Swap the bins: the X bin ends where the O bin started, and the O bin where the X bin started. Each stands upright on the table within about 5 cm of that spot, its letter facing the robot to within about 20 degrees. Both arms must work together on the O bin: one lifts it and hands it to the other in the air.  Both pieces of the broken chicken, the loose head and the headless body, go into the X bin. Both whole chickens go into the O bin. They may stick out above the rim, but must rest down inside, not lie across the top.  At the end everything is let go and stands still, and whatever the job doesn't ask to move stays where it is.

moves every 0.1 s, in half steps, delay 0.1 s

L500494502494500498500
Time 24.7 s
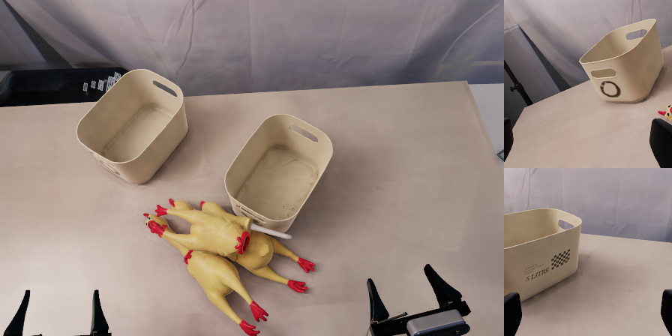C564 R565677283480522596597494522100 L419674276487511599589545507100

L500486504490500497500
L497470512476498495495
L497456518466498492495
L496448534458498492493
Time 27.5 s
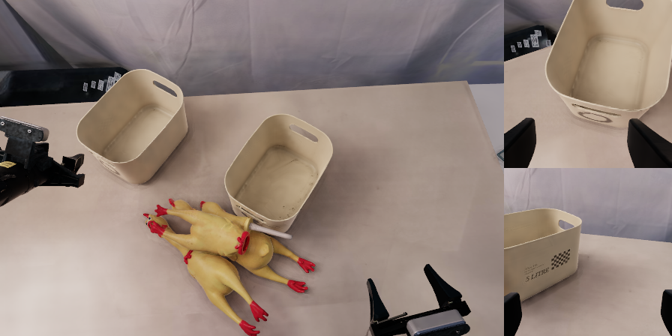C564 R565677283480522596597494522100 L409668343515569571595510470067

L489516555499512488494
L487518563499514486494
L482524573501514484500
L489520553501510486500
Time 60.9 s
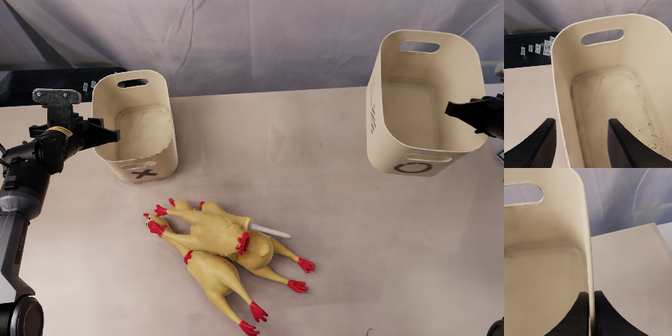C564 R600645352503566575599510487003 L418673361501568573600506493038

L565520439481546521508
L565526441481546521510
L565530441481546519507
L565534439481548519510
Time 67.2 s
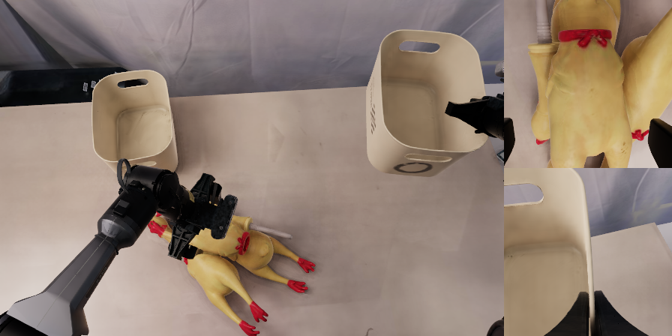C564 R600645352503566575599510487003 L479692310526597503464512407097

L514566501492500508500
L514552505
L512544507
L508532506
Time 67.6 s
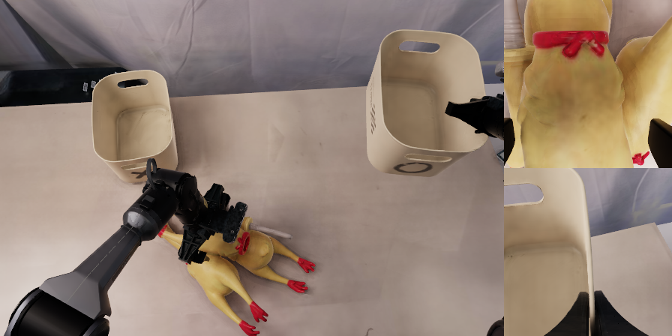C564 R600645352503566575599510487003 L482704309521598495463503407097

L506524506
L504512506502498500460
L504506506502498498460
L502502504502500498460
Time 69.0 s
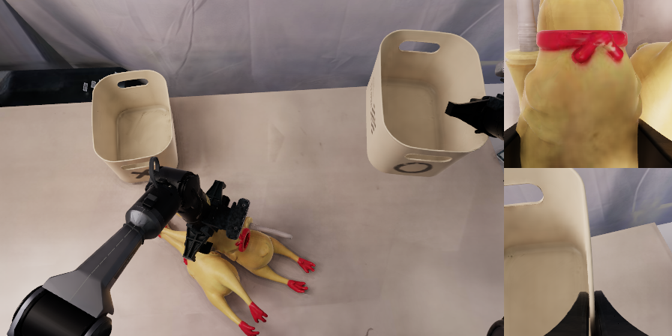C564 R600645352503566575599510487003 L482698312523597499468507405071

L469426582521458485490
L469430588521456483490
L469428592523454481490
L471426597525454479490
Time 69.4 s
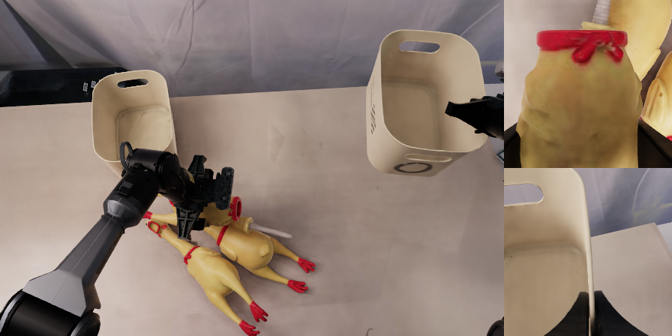C564 R600645352503566575599510487003 L478691323527596511488514402071

L473426597523452477490
L471426597523452477490
L469428596521452477490
L467430596519452477490
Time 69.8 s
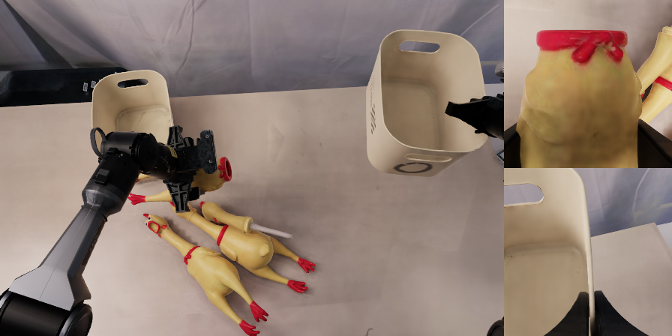C564 R600645352503566575599510487003 L472680339531590530518525405071

L465432594517452477490
L461430592517452477490
L459432590515452477490
L455432588515452477490
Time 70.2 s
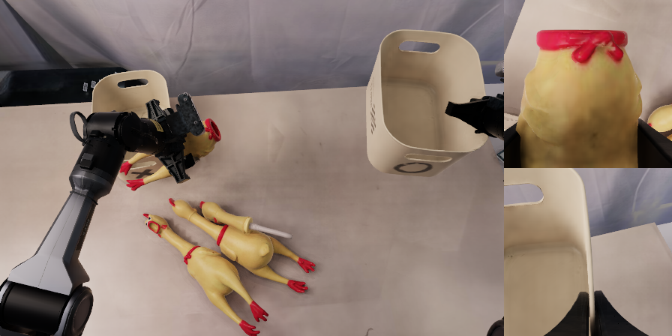C564 R600645352503566575599510487003 L467672353532585543545527415071

L451436581515452479490
L448440577513452479490
L446444571513452479490
L444446567513452479490
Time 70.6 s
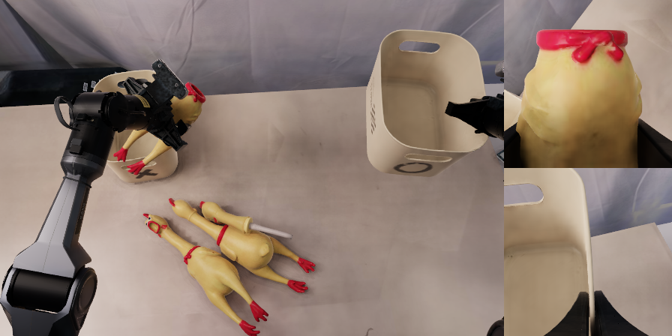C564 R600645352503566575599510487003 L461665365528579555568525431071

L443450561511452479490
L443452557511452477490
L441458551513452477490
L439462547513454477490
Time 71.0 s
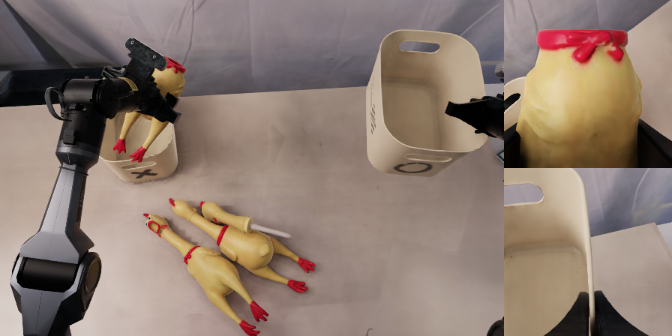C564 R600645352503566575599510487003 L453661374520574564586517452071

L439462547515454477490
L437460547519454477490
L435460545521454475490
L436460543521454475490
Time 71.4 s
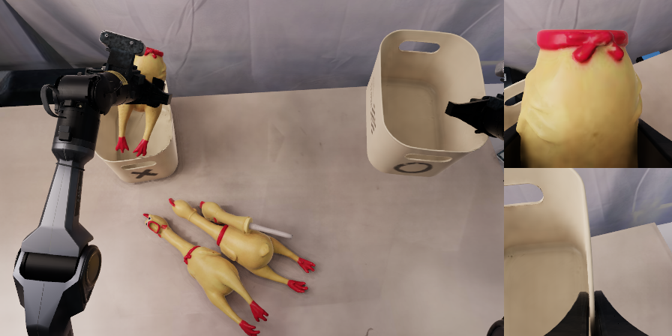C564 R600645352503566575599510487003 L446661379513571569596509473071

L436466539521456475490
L442470533519460479490
L452470527519468483490
L459472524517474487490
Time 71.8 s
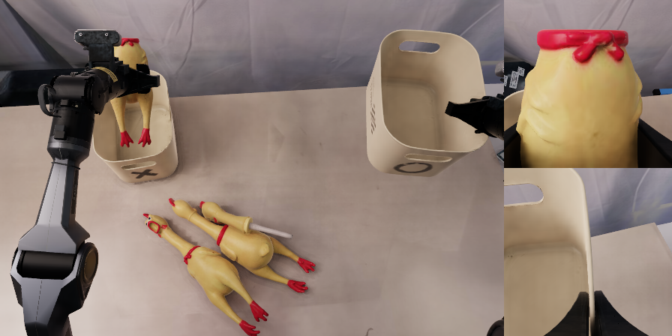C564 R600645352503566575599510487003 L437660385503566575600497498071

L463472520517478489490
L467474518515480491490
L469472516514482493490
L471472514514484493490
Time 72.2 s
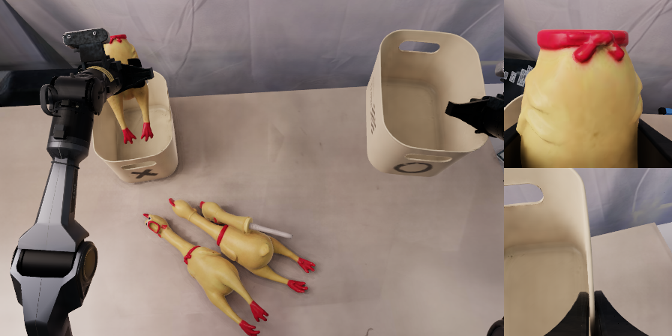C564 R600645352503566575599510487003 L433661386499564576599491509071

L471468516516486493490
L471466516516486493490
L475468513514488495490
L481470511512492499490
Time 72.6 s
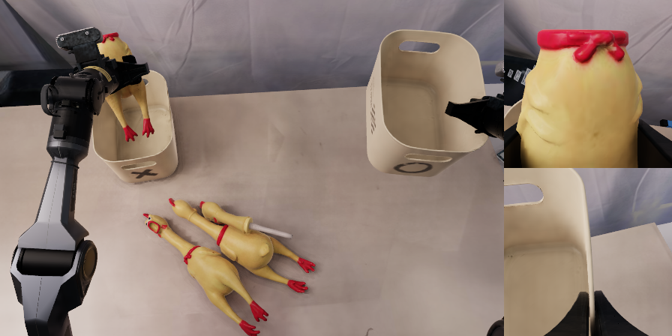C564 R600645352503566575599510487003 L431661387496563578598487515070

L487468509512496501490
L490464507512498501490
L490464505512498501490
L490464505512498501490
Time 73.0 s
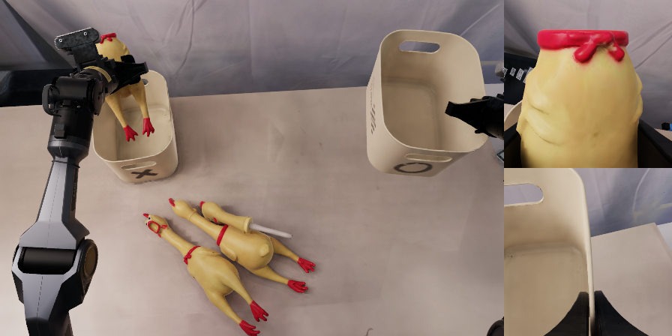C564 R600645352503566575599510487003 L430661388495563578598486517070

L490466505512498501490
L490466505512498501490
L490466505512498501490
L490464505512498501490
L490464505512498501490
L492466506510500503490
L492468504510500503490
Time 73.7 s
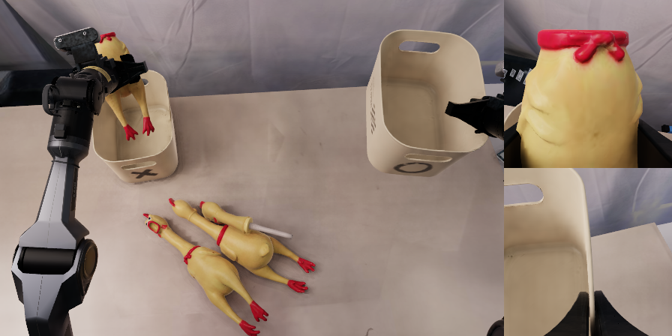C564 R600645352503566575599510487003 L430661388495562578597486517070

L492470504510500503490
L492474504508498500490
L492474502508500500490
L492472502508500502490
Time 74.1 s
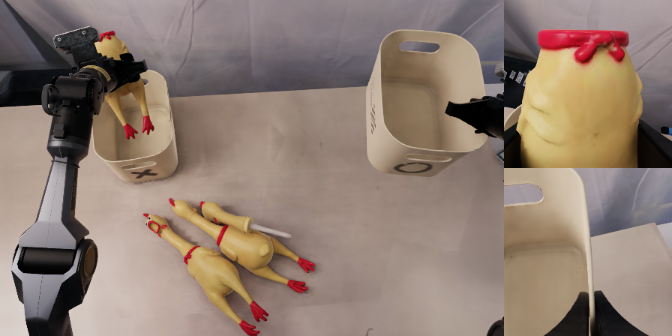C564 R600645352503566575599510487003 L430660389495562579597486517070

L492474502508500502490
L494472502508500500490
L494472502508500500490
L494472502508500500490
L494472502508500502490
L494472502508500502490
L496474502508500500490
L496474502508500500490
L496474502508500500490
L496476502506500500490
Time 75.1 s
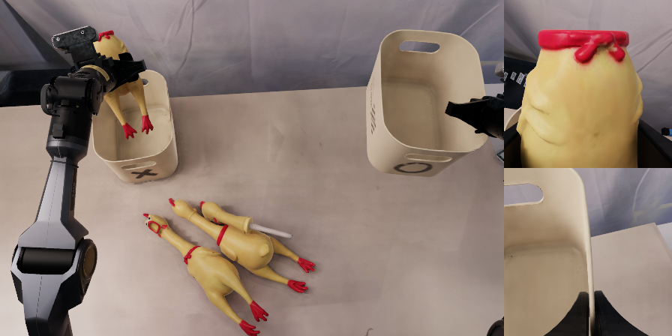C564 R600645352503566575599510487003 L429660389495561579597486518070

L496478502506500502490
L498480500
L498486500
L498486500
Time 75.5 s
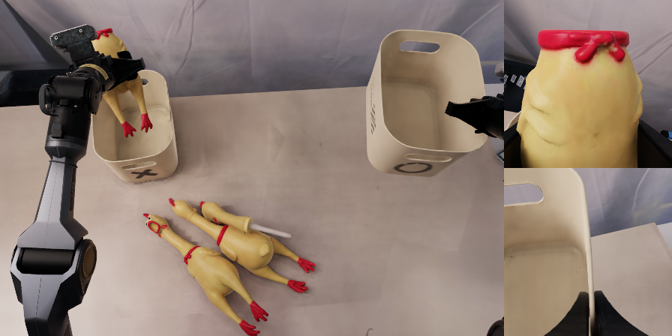C564 R600645352503566575599510487003 L429659389495560580597486518070

L498502502502500500490
L498516502498500500490
L498544504492500500490
L498566504488500499490
L498572506488500499490
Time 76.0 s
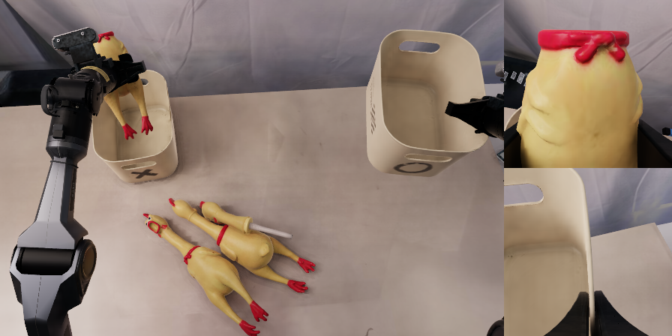C564 R600645352503566575599510487003 L429662389495562578597486518070

L498586508486502499490
L500590508484502499490
L502588508484502499490
L502590508484502499490
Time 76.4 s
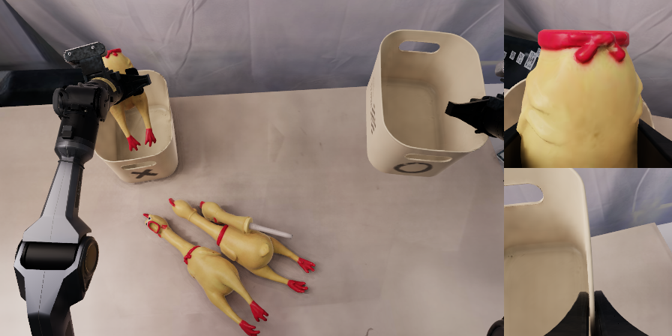C564 R600645352503566575599510487003 L429677389495569572597487519070

L502594506484502499490
L502590504484500499490
L502590504486500499490
L502590506486500497490
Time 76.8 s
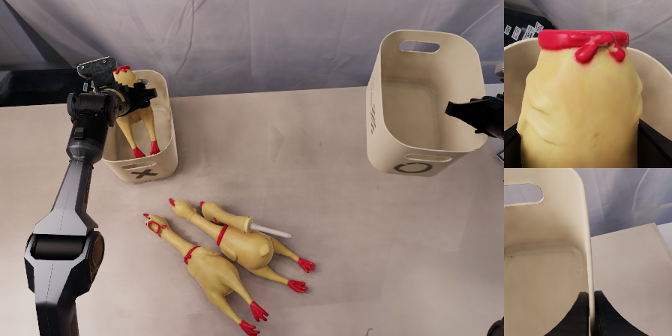C564 R600645352503566575599510487003 L429690389496575566597489519070

L502562504492502498490
L502550504
L502540506
L500534506
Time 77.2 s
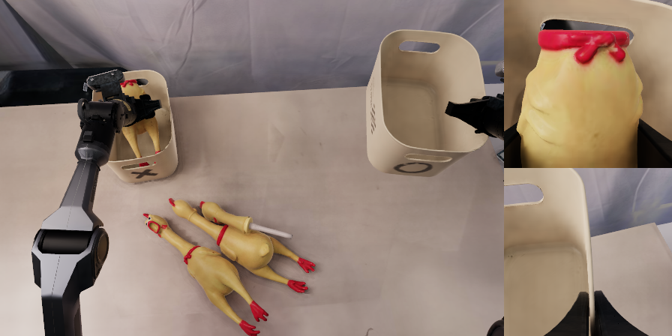C564 R600645352503566575599510487003 L429701389497578563597488520070

L500532504
L498524500
L498518500
L498512500498500500516
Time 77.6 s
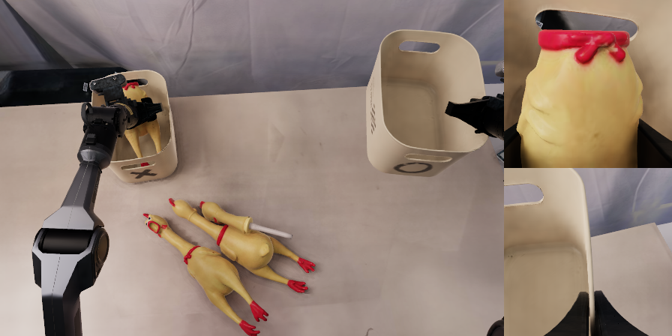C564 R600645352503566575599510487003 L429704390497577563597488519070

L498510500498500500516
L498510500498500500512
L498510500
L498510500
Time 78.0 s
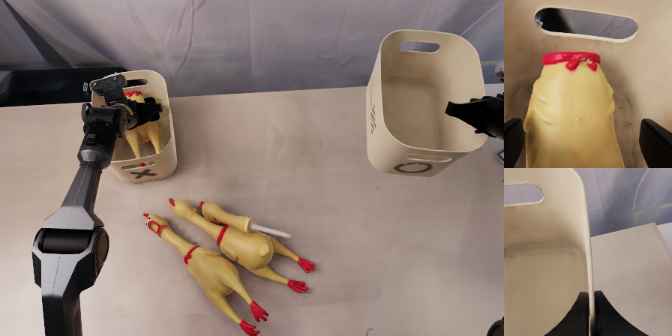C564 R600645352503566575599510487003 L429704390497577563597488519084

L498508500
L498494492
L501480482
L502448462
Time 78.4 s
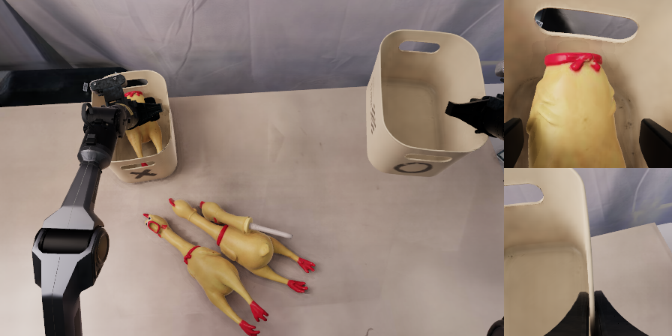C564 R600645352503566575599510487003 L429704389497577563597488519084

L505416446498502502500
L517408443496510504500
L527414441494520506500
L543442446489532509500
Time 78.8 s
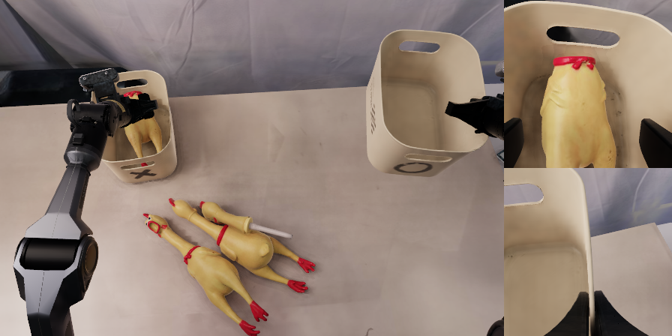C564 R600645352503566575599510487003 L430688382498577564598490516084

L555466451485542511500
L563480453483548511500
L567482456483550511500
L569478454487552509494
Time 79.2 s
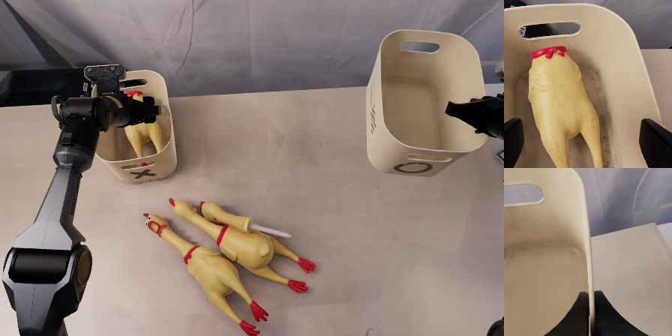C564 R600645352503566575599510487003 L437682375508581558600495493084

L569474454489552509494
L571478452491554510493
L571482448493554510495
L573488444494554508493
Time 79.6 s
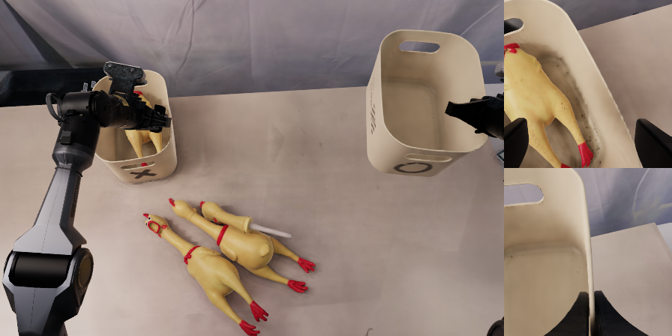C564 R600645352503566575599510487003 L447678369520584551594499465076

L573494442496552508495
L574502438496552508494
L572506436496554508495
L572508434498554508493
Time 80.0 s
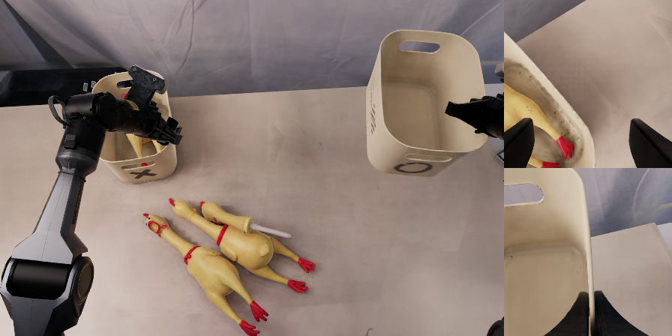C564 R600645352503566575599510487003 L456676363528585545582502443068

L572508432498554506495
L572510430500554506493
L572510428500554506495
L572510426502554506493
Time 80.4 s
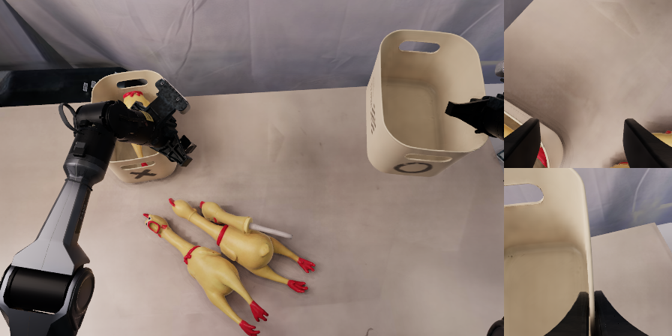C564 R600645352503566575599510487003 L466677354537585537563506422059

L570510426502554506495
L570512424502554506493
L570512424502552504495
L568514422504552504495
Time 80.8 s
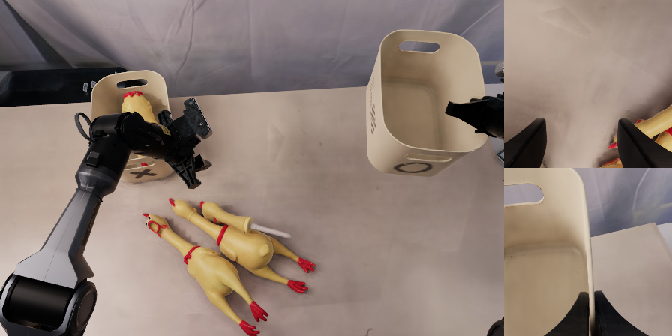C564 R600645352503566575599510487003 L478678342544586527535512407050

L569516420504554504500
L569516420504554502500
L569516420504554502500
L547512441502536500500
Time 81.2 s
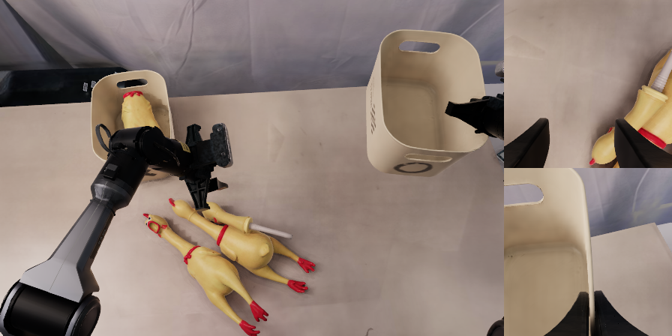C564 R600645352503566575599510487003 L487680333549585519510516402047

L545512440502536500500
L545514440500536500500
L541512446502532502500
L539512448500530502500
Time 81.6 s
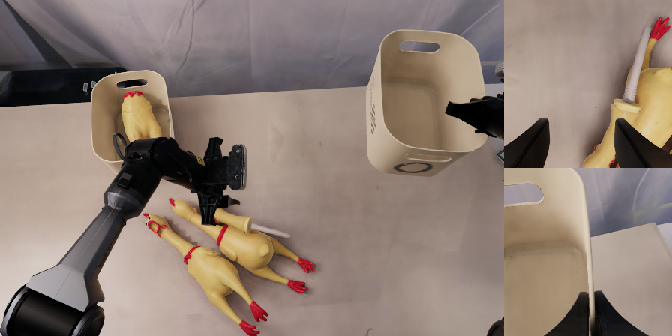C564 R600645352503566575599510487003 L495682324551585511488520403047

L535512452500526500500
L530510456498524500500
L526510459498520500500
L522508465498516500500
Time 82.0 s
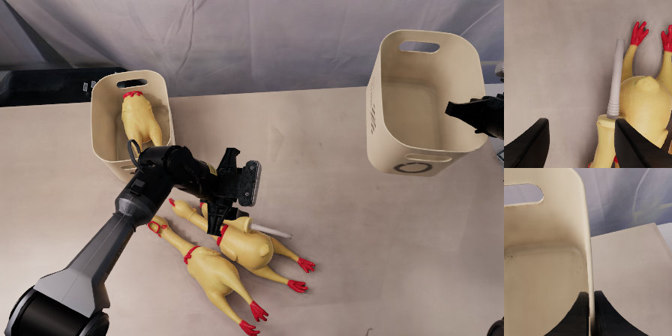C564 R600645352503566575599510487003 L500683319552585507477522405047

L518508469496514500500
L516508473498512500500
L516506473498512500500
L518508471498512500500
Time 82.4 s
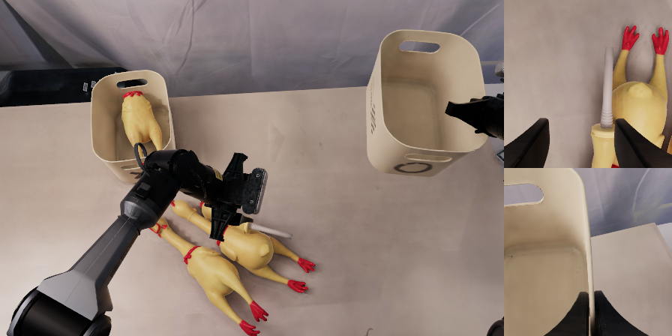C564 R600645352503566575599510487003 L502683317552585505472522407047

L518506473498512500500
L513504479496508500500
L509504482496506500500
L505504486
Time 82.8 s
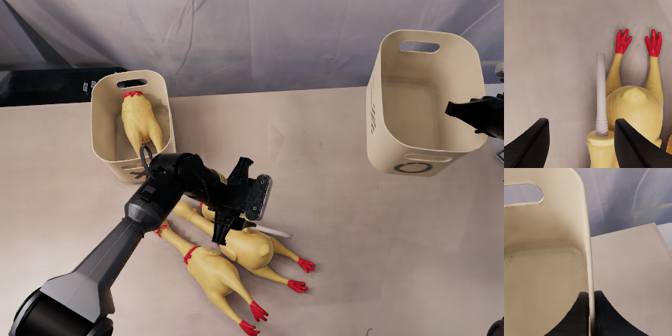C564 R600645352503566575599510487003 L503684315552585503468523408047

L505504486
L505504486
L505502486
L505504486
L505504486
L505504486
L505504486
L505504484
L505504486
L503504490
L502504492
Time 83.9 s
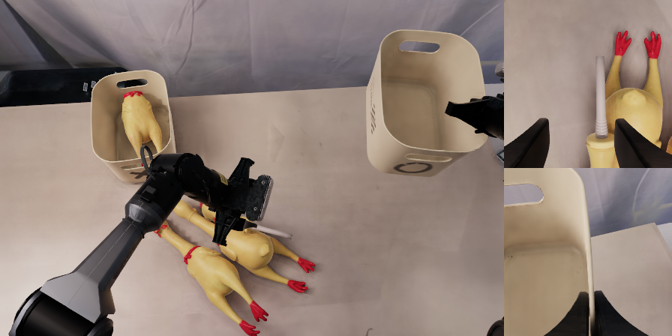C564 R600645352503566575599510487003 L504684315553585503468523408047

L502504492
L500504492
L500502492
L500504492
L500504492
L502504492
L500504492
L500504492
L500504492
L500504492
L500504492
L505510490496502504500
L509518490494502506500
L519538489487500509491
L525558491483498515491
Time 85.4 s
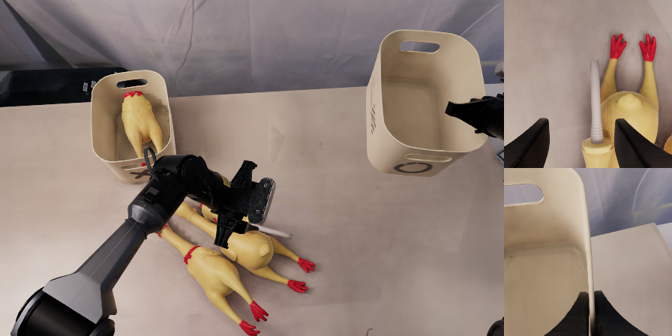C564 R600645352503566575599510487003 L505685313552585500466521408045

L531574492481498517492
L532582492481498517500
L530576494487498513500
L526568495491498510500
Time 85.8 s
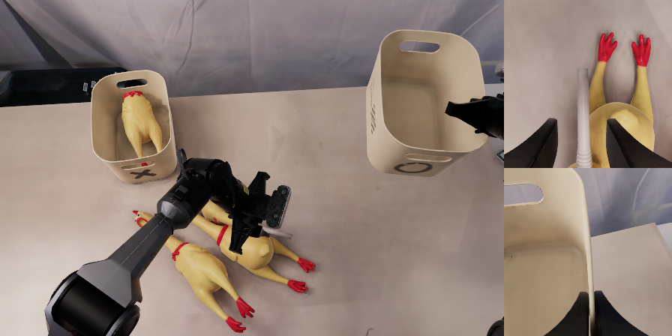C564 R600645352503566575599510487003 L511698311544589490465507407035

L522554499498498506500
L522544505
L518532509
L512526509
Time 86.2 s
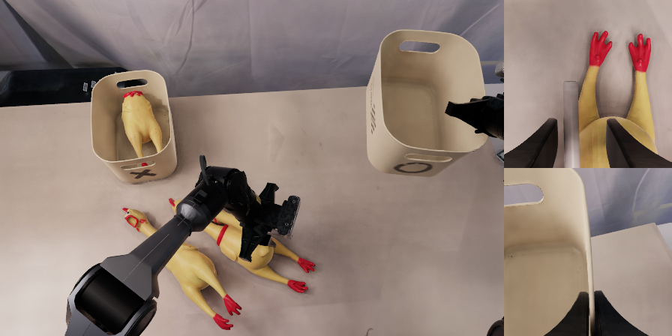C564 R600645352503566575599510487003 L514705309542590488464504407035

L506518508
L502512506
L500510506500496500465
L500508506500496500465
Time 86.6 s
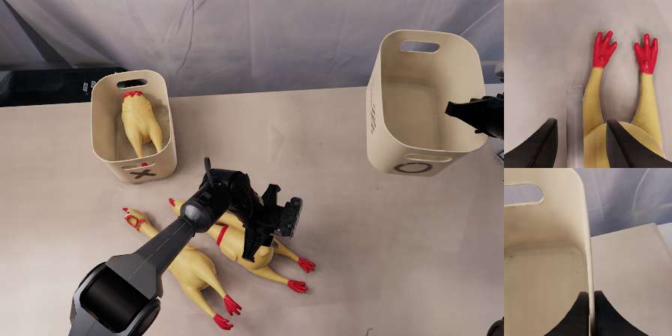C564 R600645352503566575599510487003 L515707309542590488464505407027

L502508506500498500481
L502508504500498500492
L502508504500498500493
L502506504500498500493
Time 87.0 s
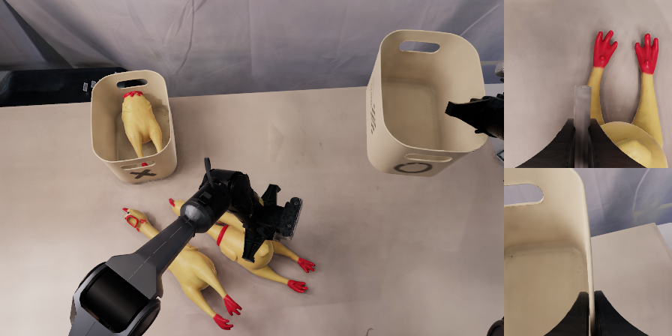C564 R600645352503566575599510487003 L515707309542590488464505407007

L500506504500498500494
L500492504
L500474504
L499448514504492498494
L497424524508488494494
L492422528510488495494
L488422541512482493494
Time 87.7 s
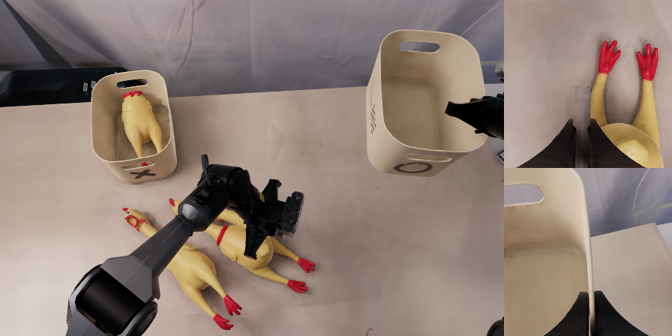C564 R600645352503566575599510487003 L516700311544589491468507406007

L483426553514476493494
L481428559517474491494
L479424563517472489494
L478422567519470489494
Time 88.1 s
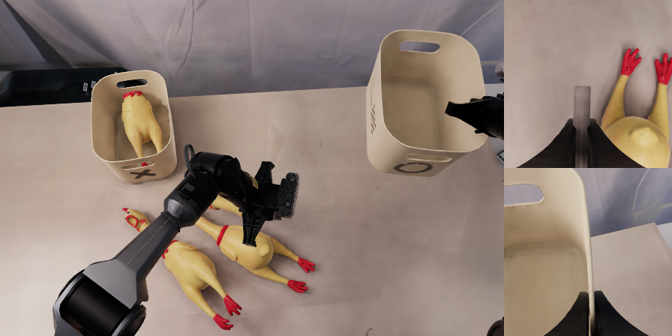C564 R600645352503566575599510487003 L514690317548588501478513403007

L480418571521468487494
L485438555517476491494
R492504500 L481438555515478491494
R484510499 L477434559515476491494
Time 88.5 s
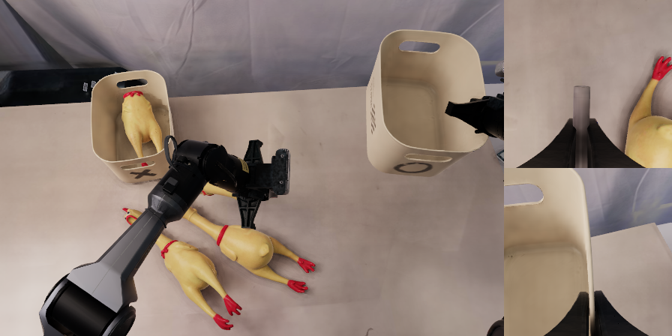C564 R600644352503566575599510487003 L512679325552584514492521403007

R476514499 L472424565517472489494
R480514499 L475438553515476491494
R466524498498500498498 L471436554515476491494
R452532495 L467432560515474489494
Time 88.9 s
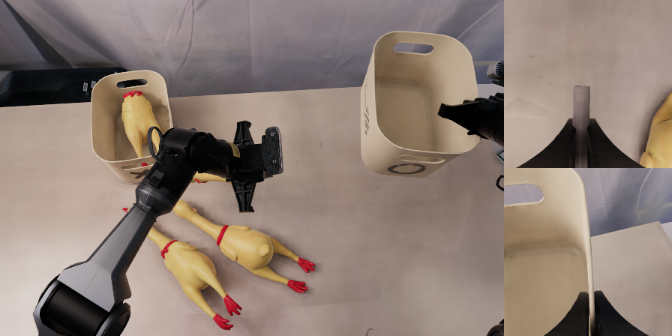C564 R597646352503566575599510487003 L509671332553581524503526404007

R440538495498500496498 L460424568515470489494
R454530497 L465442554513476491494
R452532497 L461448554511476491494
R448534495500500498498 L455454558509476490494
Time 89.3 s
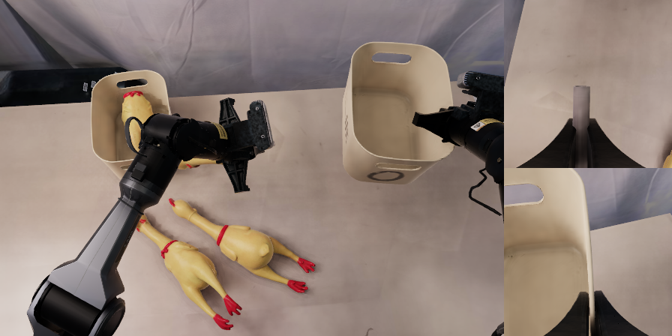C564 R587651351503567575599509487003 L504661341554576536518531407007

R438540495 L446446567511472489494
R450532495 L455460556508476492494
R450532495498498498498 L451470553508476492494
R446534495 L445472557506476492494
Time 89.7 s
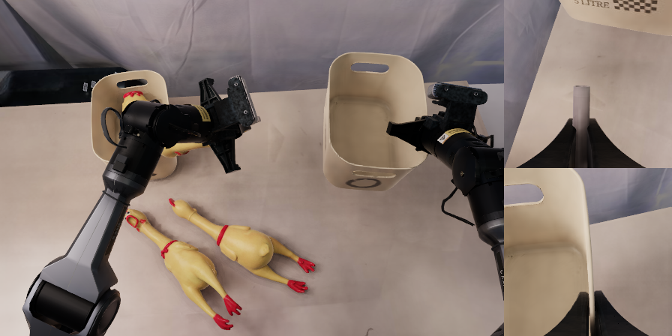C564 R579657350503567574599509487003 L498654348553572545530534411007

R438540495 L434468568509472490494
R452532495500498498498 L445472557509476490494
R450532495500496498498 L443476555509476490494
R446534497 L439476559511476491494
